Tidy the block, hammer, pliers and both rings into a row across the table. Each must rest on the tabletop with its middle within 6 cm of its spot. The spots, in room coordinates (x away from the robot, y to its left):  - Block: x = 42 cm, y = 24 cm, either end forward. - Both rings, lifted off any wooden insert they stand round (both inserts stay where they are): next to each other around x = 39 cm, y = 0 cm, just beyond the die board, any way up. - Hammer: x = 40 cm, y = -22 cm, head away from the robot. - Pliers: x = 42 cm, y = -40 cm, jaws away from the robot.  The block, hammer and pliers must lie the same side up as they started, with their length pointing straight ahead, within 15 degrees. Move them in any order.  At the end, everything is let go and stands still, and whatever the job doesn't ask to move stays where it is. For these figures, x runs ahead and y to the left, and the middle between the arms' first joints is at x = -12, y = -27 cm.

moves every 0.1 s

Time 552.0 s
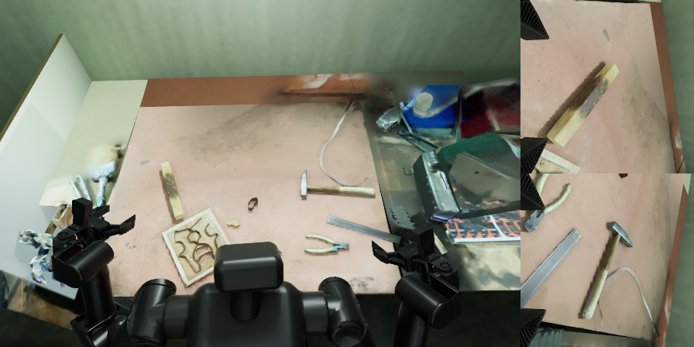C556 R596746351469560574592497540103e584754250 L374745376528558576593502464103e382757276

R500500500499499499500e503498500
R501500501498498496500e510491499
R502500502495496492500e520482497
R501501503492493488500e530471498
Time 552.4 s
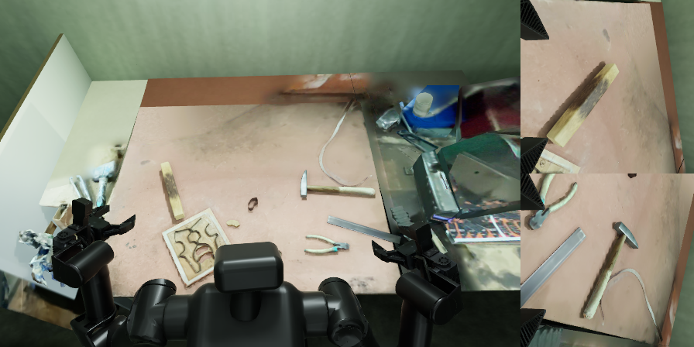C556 R596745352471565570589492544103e589749250 L374745376528558576593502464103e382757276

R500501505490491485500e537462501
R497504507488489483500e541454506
R492507509486486482500e543447514
R486511511485483481500e541443523
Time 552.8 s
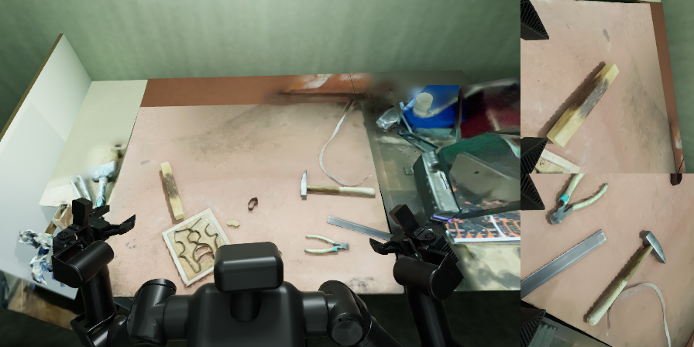C556 R594746356478582553577481561103e605731253 L374745376528558576593502464103e382757276

R480516511484482481500e537441532
R474521510484480482500e531442541
R468526508484478484500e524447549
R465530505484478485500e516454555
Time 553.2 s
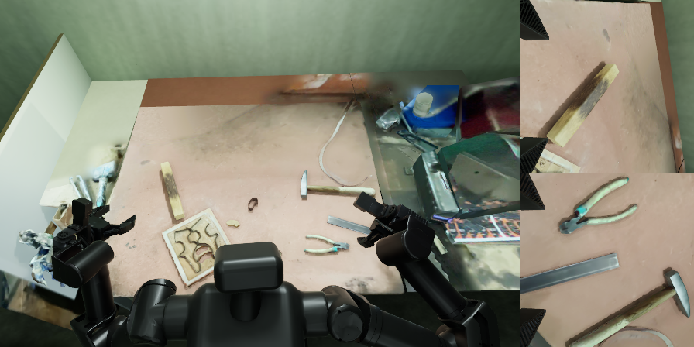C556 R585753360487594532556480581103e616711267 L374745376528558576593502464103e382757276

R462533501485478487500e509462560
R461535496485478489500e502470559
R462535492486480491500e496479556
R465532490489482493500e493487551
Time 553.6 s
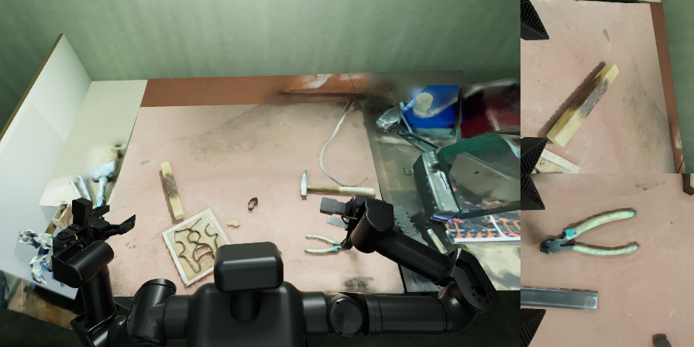C556 R568767359496600509523492597103e618698292 L374745376528558576593502464103e382757276

R470528488491486495500e491493541
R478521489493489497500e492496531
R486512493495493498500e494499519
R495506497498497499500e497500509
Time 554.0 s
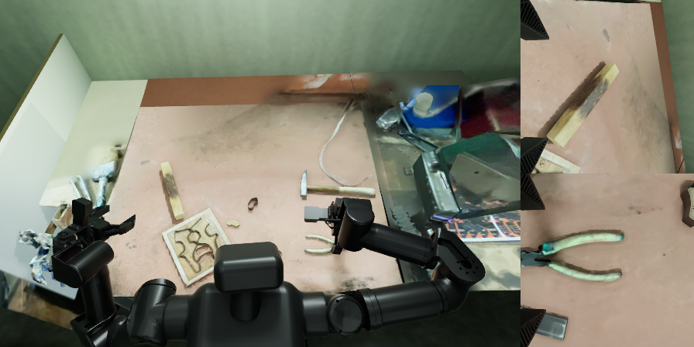C556 R560774356500600500510500599103e616697303 L374745376528558576593502464103e382757276

R499502500
hold
hold
hold
hold
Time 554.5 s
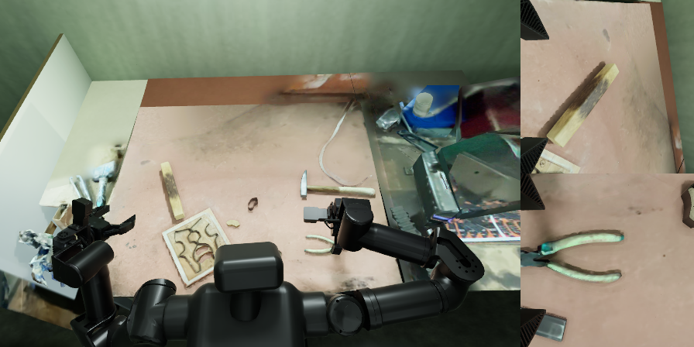C556 R560774356500600500510500600103e615697303 L374745376528558576593502464103e382757276

R501505500500501500471
R501509500500501500471
R502513498499500500475
R502514498499500500489
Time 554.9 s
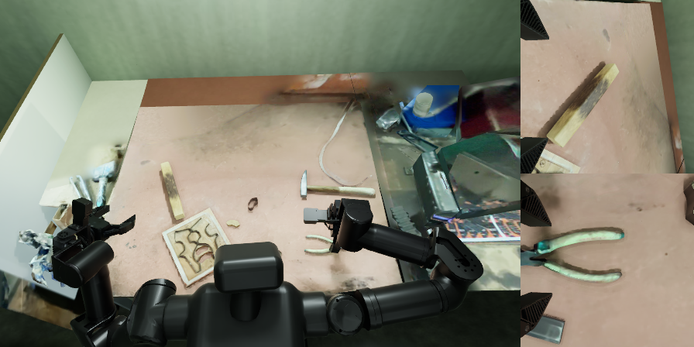C556 R560777357500600501510499599075e615697303 L374745376528558576593502464103e382757276

R503514498
R502514498
R503514497
R503513497
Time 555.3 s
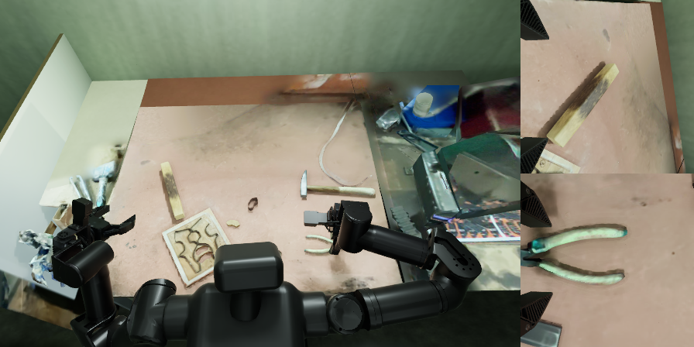C556 R561782356500600500510500599074e616698303 L374745376528558576593502464103e382757276

R504513498499501500489
R504513498500501500489
R504511497499500500491
R503509497
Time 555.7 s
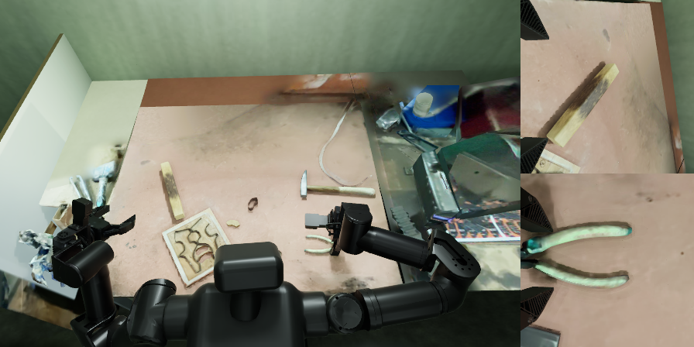C556 R562786356499600500511500599064e616699302 L374745376528558576593502464103e382757276

R502506499500501500460
R501503499500501500460
R501501498499500500460
R500500499500500500460
